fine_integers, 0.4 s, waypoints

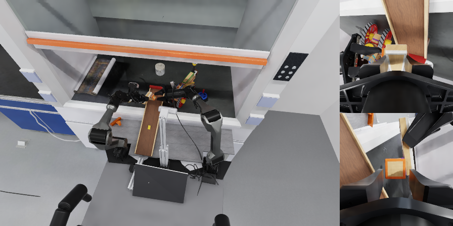R 317 114 166, 0 93 -38, 16 37 91, 38. L 282 189 170, 59 -50 -63, 34 86 -38, 31. Camera -461 -101 1108, 57 10 -82, 17 -98 1
31688,11415,16635,-2123,-25277,-17006,3762,28202,18910,16991,2334,23227,-6348,3080

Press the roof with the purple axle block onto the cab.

30857,10234,18006,-1496,-25795,-16856,3680,27833,18324,17295,2542,23210,-6718,1598
